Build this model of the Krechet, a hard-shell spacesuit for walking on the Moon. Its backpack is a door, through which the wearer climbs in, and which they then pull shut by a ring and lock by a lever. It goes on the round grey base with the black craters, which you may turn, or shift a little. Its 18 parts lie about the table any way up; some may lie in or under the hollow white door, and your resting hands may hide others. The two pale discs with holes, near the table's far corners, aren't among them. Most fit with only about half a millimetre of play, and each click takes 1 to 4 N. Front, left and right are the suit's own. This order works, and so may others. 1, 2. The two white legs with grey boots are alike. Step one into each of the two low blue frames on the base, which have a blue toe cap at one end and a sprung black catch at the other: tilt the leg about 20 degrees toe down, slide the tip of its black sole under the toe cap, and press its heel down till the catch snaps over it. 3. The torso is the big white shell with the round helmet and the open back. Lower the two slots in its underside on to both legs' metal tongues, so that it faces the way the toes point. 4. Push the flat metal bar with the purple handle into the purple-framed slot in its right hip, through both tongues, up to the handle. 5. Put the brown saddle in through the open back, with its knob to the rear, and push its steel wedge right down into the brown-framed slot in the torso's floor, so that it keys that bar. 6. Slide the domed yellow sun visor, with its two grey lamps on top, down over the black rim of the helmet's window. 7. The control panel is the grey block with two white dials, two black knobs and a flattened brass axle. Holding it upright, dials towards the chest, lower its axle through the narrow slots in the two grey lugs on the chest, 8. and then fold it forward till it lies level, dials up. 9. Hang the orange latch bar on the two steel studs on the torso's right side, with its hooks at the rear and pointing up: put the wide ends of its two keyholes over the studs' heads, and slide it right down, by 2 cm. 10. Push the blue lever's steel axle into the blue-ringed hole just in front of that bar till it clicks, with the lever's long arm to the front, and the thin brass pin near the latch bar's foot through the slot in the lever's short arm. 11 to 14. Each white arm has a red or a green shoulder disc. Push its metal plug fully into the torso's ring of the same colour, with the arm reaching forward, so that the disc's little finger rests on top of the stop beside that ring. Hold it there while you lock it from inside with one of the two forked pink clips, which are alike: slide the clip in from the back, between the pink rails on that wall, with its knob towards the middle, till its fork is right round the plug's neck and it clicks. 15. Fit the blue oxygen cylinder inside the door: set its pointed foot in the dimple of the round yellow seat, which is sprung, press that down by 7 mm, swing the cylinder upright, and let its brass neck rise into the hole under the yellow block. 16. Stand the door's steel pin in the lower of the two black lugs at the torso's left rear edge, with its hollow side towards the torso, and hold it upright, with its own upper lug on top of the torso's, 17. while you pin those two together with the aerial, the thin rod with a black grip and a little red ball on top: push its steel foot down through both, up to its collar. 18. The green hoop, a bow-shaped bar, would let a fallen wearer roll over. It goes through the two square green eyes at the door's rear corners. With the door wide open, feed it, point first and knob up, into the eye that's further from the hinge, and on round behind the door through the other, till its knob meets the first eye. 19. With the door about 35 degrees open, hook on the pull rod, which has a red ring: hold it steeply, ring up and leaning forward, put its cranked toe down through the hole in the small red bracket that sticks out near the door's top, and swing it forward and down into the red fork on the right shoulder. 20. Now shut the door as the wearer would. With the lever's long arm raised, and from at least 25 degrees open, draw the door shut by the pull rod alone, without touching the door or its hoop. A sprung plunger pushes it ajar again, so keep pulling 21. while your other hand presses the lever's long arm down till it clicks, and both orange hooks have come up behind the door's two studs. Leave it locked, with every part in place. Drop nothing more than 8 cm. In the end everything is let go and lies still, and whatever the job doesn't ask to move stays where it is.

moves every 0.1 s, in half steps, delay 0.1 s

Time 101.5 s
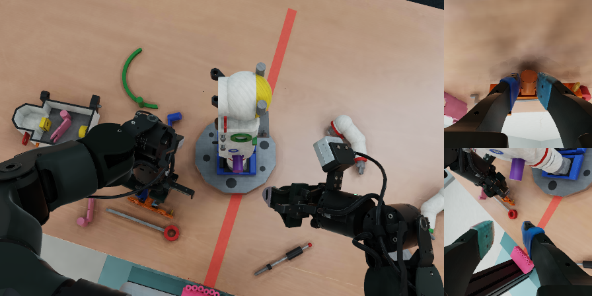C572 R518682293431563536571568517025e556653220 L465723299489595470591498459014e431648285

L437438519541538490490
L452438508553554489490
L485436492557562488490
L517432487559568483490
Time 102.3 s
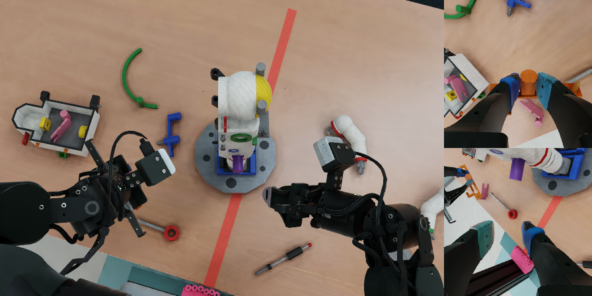C572 R518682293431563536571568517025e556653220 L462698304513587548543539419014e406635274

L535444485557562488490
L539446484557562489490e478476467
L542448488557562489490e483484470
L543452490557560489490
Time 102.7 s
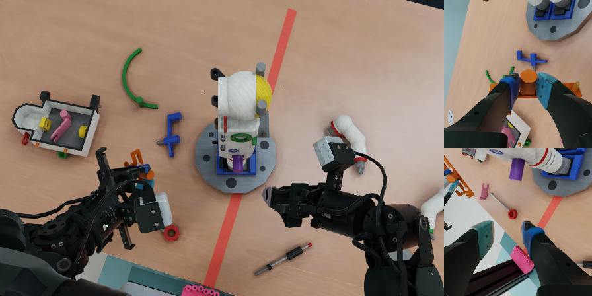C572 R518682293431563536571568517025e556653220 L474683302554552566510574433014e401629269

L544454495560560491490
L554454499562560490490
L562454505564560490490
L582462509561558486490e526556503
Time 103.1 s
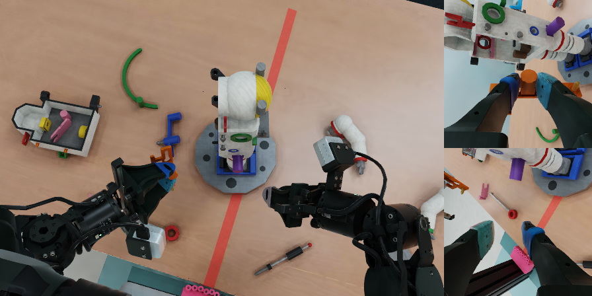C572 R518682293431563536571568517025e556653220 L484675301581524554496594465014e401630268

L597466517561556486490e545576510
L573486522539532491490
L549502523518512497490
L523506514506504500490
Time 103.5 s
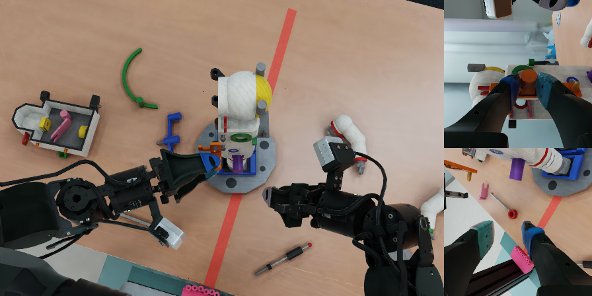C572 R518682293431563536571568517025e556653220 L501670303595502530498600499014e408641270

L507502504
hold
hold
hold
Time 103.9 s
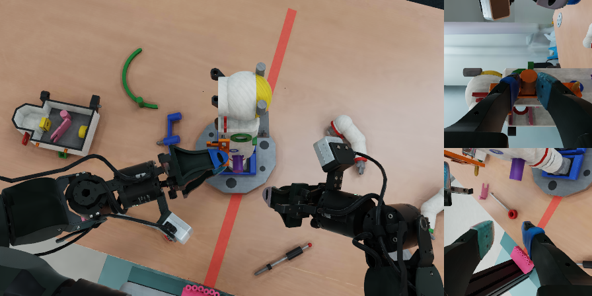C572 R518682293431563536571568517025e556653220 L502670304596502529498600500014e410643271

L497500505
L498500509
L497500511
L497500511
L498500507
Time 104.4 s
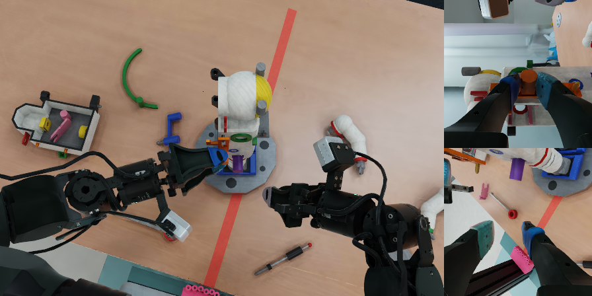C572 R518682293431563536571568517025e556653220 L502670305596502528498600501014e410643271

L499498504
hold
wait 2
L499498504
L499498504501500498490
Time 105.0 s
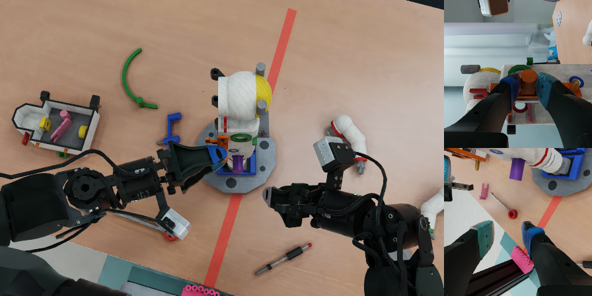C572 R518682293431563536571568517025e556653220 L501670305596502529498600501014e410643271

L500500506
L502502506
L502500506
L500500506500500500490
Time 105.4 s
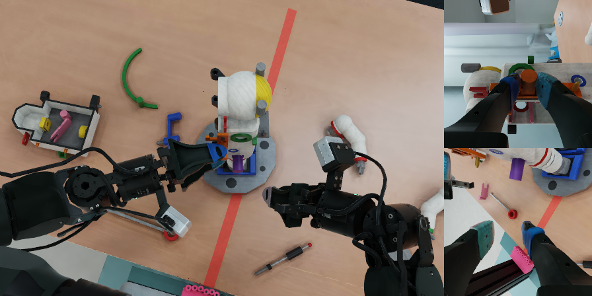C572 R518682293431563536571568517025e556653220 L501670306596501528499600501014e410643272

L499500504
L499500504e502508491
L500502506e503510489
L501502504
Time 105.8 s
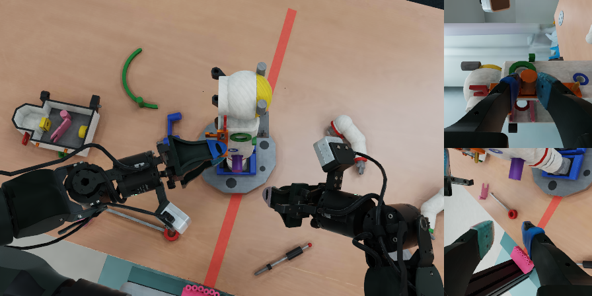C572 R518682293431563536571568517025e556653220 L501669307596501528499600502014e410643271

L501504502
hold
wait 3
L498506499498504501490
L498510499
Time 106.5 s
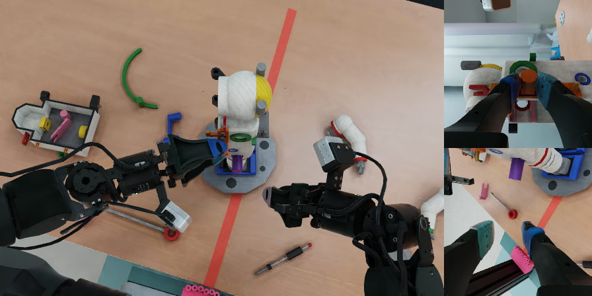C572 R518682293431563536571568517025e556653220 L501670307596501527499600501014e411644271

L498510501501504502490
L499512498
L500514500
L500512500
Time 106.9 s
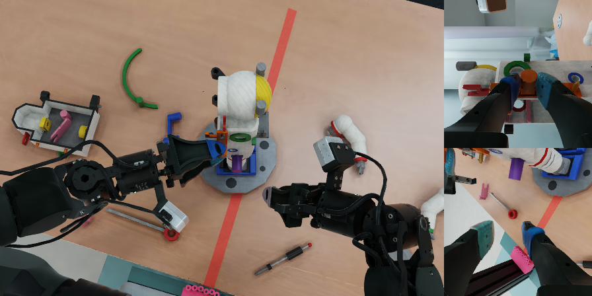C572 R518682293431563536571568517025e556653220 L501672308597501526499600502014e411645271

L501510498e506514486
L499510498e506514484
L498516499
L498520499
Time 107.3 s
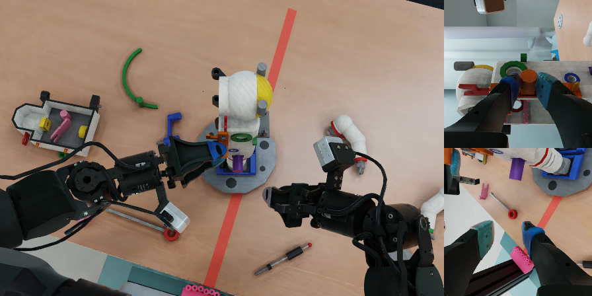C572 R518682293431563536571568517025e556653220 L501672308597499525500600503014e412647269

L498524499496500507490
L496528499495498510490
L493526498495498510490
L493524498496498509490
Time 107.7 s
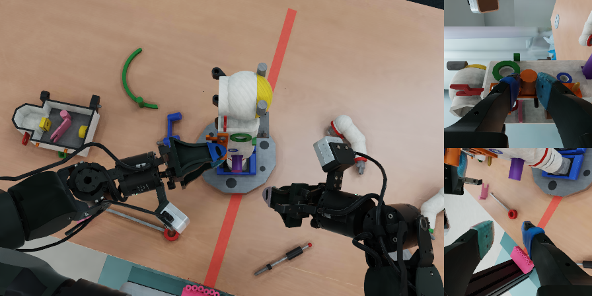C572 R518682293431563536571568517025e556653220 L501674308597501526498600502014e413647269

L495522497496498509490
L495522497496500507490e501506489
L495522497496500507490e501506489
L494522500496498507490
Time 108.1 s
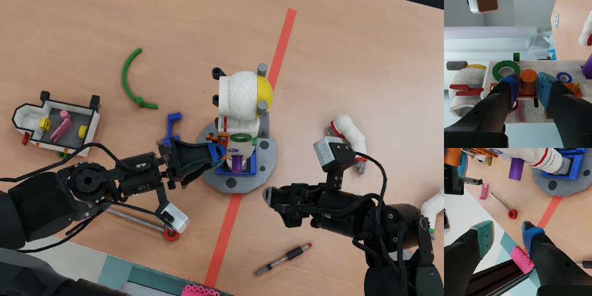C572 R518682293431563536571568517025e556653220 L501674308597501526498600502014e413648268

L493522498496498507490
L493522498496498507490
L495520497496500507490
L496520499496500507490
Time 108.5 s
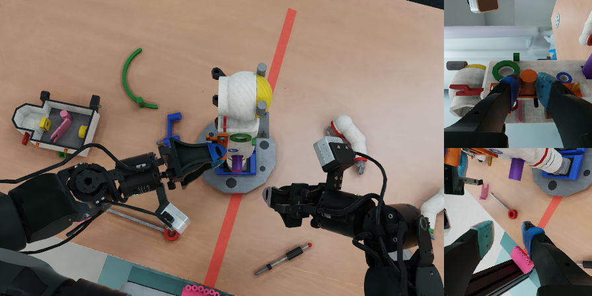C572 R518682293431563536571568517025e556653220 L501675308597501526499600502014e413648268

L496520499496500507490
L498512499497500505514
L498504501499500502514
R552532478487532483540 L464504492498500501511
R603564459475562466540e486488425 L432496482
R629582441469574457540e478486419 L423510500521512521500
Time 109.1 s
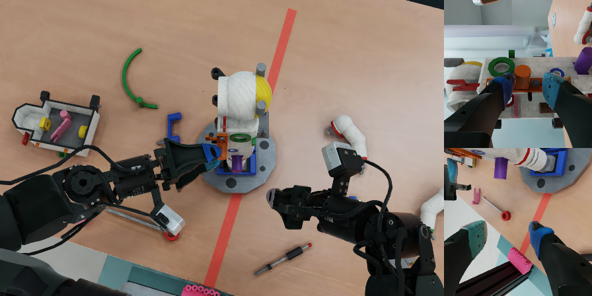C572 R524686291442570542578562502048e555652216 L497676307596503526497600500026e411646267

R624576445470576463537 L433516526539524541500e475464507
R621576444470576463525 L433518557554530551500e487472518
R623576443472576460510 L432522566558532556500
R622578441470576461500 L447516555547526547500
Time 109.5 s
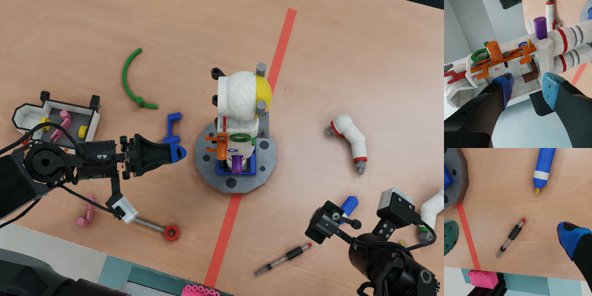C572 R551702281491590543579533448093e551651205 L483682311595527513470591529026e406640268

R622580441470576461500 L462506542534518532500
R593564456476558469500e457538531 L483500520518510513500
R563546473484540480500e454538536 L494496508507504502500
R530522489494524493500 L502494499
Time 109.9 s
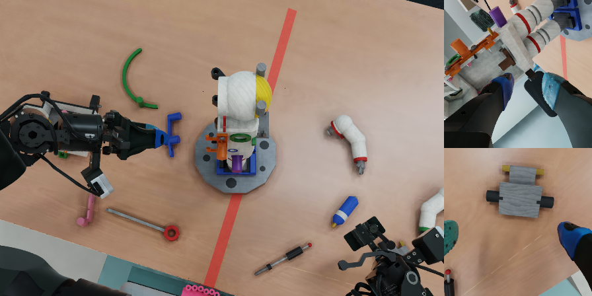C572 R572716269530593521551503414094e545655207 L477684318590543511458576549026e406637272

R514506498498510499500 L502494499
R504498501 L504494499
R503498503 L504494499
L502494499
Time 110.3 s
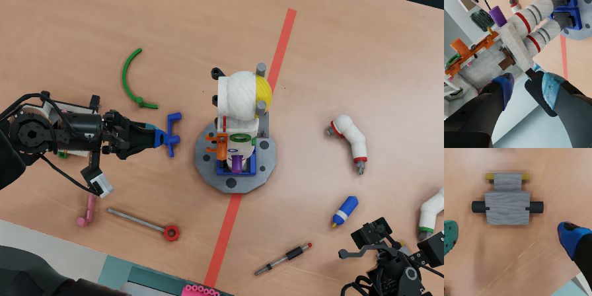C572 R575718269532593517545501411094e542658210 L477684318590543510458576550026e406637272

R502498501
hold
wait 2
R504518507
R510536512
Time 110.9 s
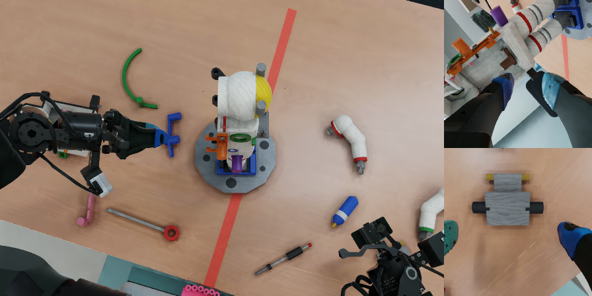C572 R576719269533593517544500410094e541658211 L477684318590543510458576550026e406637272

R511544509
R510540507e472518531
R507528504e470516525
R502520501
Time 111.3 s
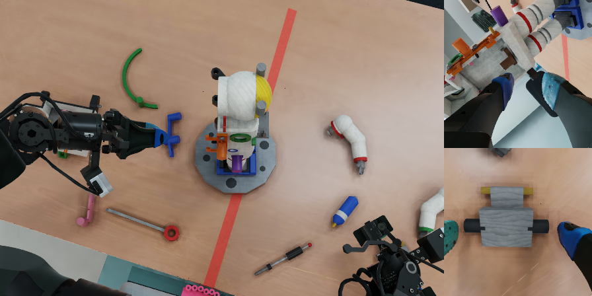C572 R578725271533593517546500411094e539660215 L477684318590543510458576550026e406637272

R504510499502502499460
R501504502502500499460
R498500501500500500460
R498500499501500502460
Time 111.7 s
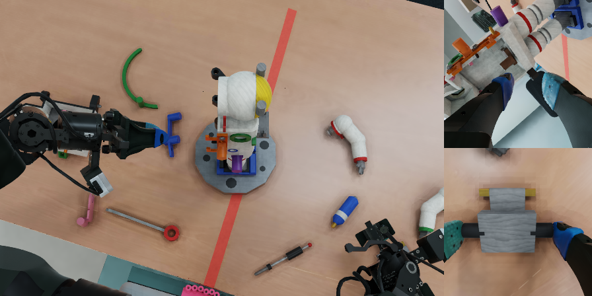C572 R579727271533593517545500411081e537661217 L477684318590543510458576550026e406637272

R498500501500500500460
hold
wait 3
R501466502501500498490 L505490476464498504540
R503432503503498495490 L509478452429496506540
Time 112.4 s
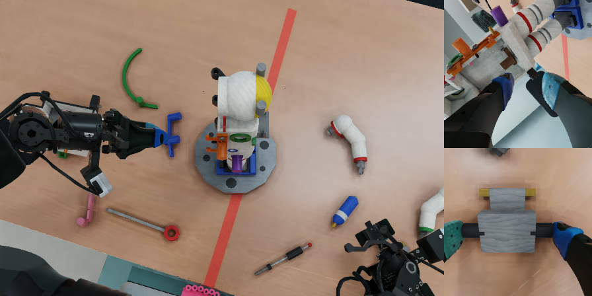C572 R578725271532593517544501410081e537661216 L477683317589544507457580541039e406636272

R545406520507486458490 L512470440416498506539
R585400527507480425490e485500486 L512474440414498506521
R578394538510474414490e473506493 L512472442415496508509
R559390543512474419490 L512472442417496508500
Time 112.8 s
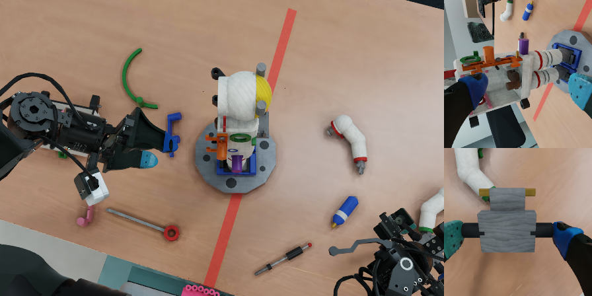C572 R589708275562575525551486415081e537660213 L479678306588545484454588493077e405634274

R539380549512472419490 L512472440416496506500
R521372558514466419490e487502498 L510474441415496508500
R492370565514462419490e479504498 L512472440412496507500
R470376563515462423490 L516470441414496506500
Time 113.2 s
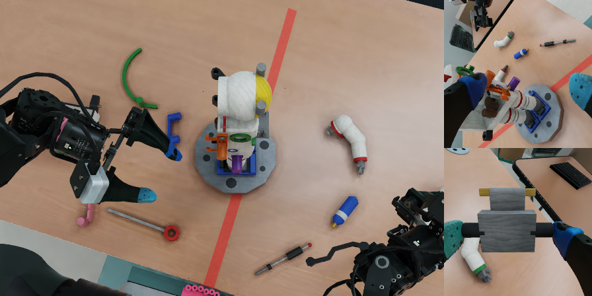C572 R597682286585526546553462424081e535660212 L480672295587533464451565443078e405634274

R441380561514458425490 L513480450433498505500
R418388562512454426490 L509488460451500504500
R395400556513450430490e487502498 L506496477475500501500
R384412551513450432490e480506504 L504502491492500500500
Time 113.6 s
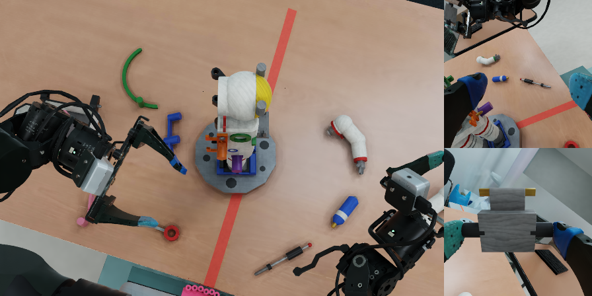C572 R583658299567477571548441435081e535660211 L482668287587518454451535420078e406634274

R373436535511450438490 L503504495e500486513
R364446527511450438490 L503502495e501482516
R351466517509446439490e499500498 L499504498
R346478508510444441490e495502504
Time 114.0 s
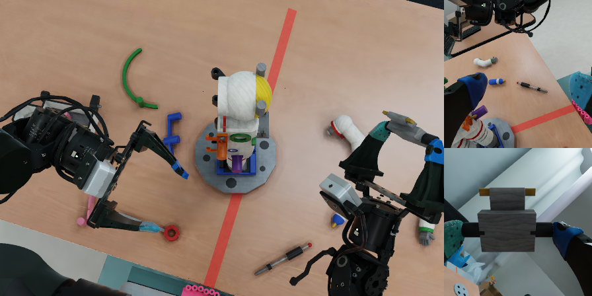C572 R556645306521450584538425446081e535660211 L483668286587517454451533419078e406633275

R352498491507444446490
R351510481507442446490
R353528466505440444490e507500504 Le500484515
R356538457505438446490e500502508 Le500484515
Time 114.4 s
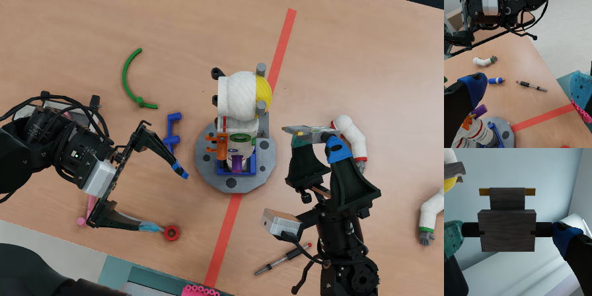C572 R525645303465448578526414455081e536660211 L483668286587516454451533419078e406633275

R374554445504440449490 L496502501
R381566435504436449490
R398582423501432446490
R414590421498430444490
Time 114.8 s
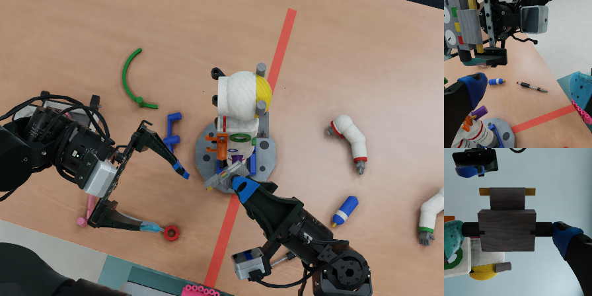C572 R496659289415473545509408462081e539660214 L483668286587517454451533419078e406631277

R453566453499452461490e517502530
R483536484500474479490e510502528
R498514501500490492490
R500506500
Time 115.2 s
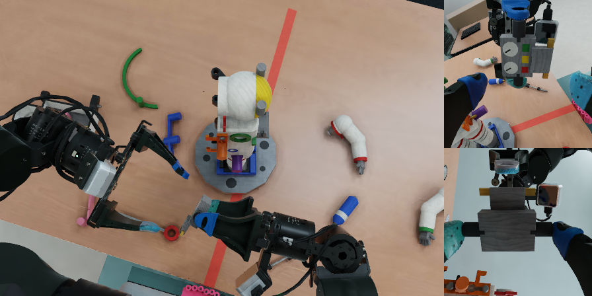C572 R490668283403491524500407463081e542660218 L483668286587517454451533419078e406631277

R501504498
hold
hold
hold
hold
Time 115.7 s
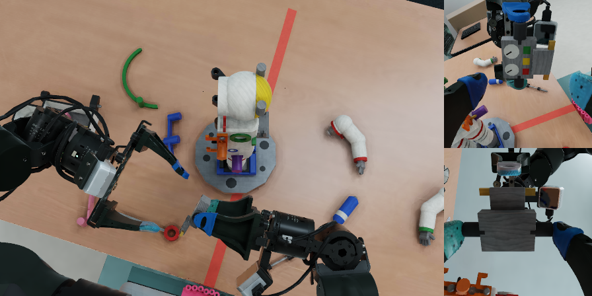C572 R490669283403491523500407463081e543660219 L483668286587517454451533419078e406631277

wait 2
L518502491
L536504481
L542504473
L540504474
